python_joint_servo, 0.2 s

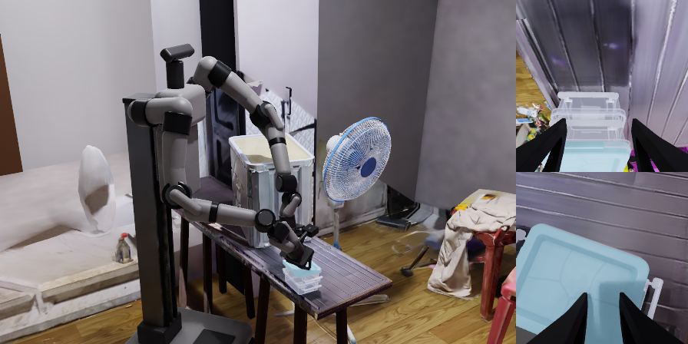R joints -5 22 -20 -90 -21 26 -56, 496 -90 98, 22 54 -81, 92 -39 -1, 26. L joints -54 6 -98 -57 -95 -28 -12, 419 7 85, 22 -17 -96, 66 75 1, 54. Camera 890 -1583 993, -33 88 -34, 94 35 0
right.servo_j([-0.093, 0.389, -0.340, -1.567, -0.367, 0.456, -0.983])
right.gripper.move(0.026)
left.servo_j([-0.944, 0.112, -1.715, -0.997, -1.664, -0.490, -0.207])
left.gripper.move(0.054)

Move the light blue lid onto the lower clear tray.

right.servo_j([-0.094, 0.383, -0.343, -1.555, -0.375, 0.465, -0.976])
left.servo_j([-0.941, 0.092, -1.707, -0.989, -1.665, -0.493, -0.197])
